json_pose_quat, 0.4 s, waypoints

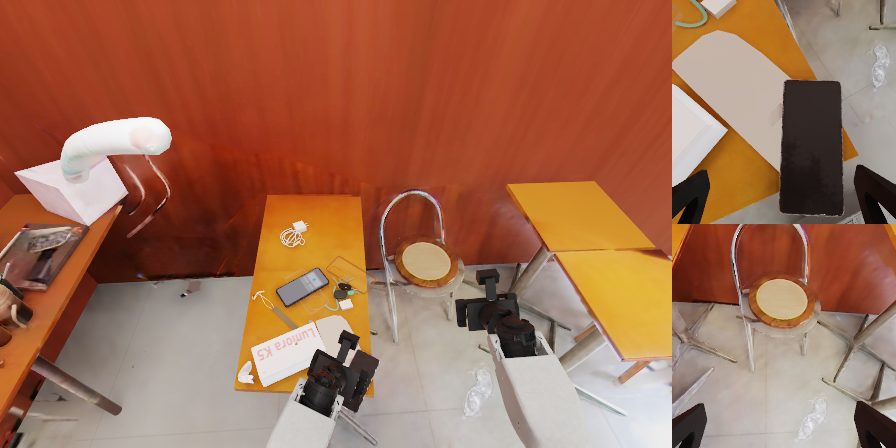R 589 -293 242, 77 -8 -63, 2 -99 16, 89. L 470 45 123, 53 -24 -81, -44 -90 -2, 89. Base. Camera 156 59 976, 69 0 -72, 0 -100 0
{"right": {"position": [0.589, -0.293, 0.242], "rotation": [0.067, 0.901, 0.042, 0.426], "gripper": 0.089}, "left": {"position": [0.470, 0.045, 0.123], "rotation": [0.058, 0.927, -0.217, 0.302], "gripper": 0.089}, "base": [0.000, 0.000, 0.000]}

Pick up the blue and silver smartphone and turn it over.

{"left": {"position": [0.466, 0.019, 0.095], "rotation": [0.066, 0.932, -0.232, 0.271]}}
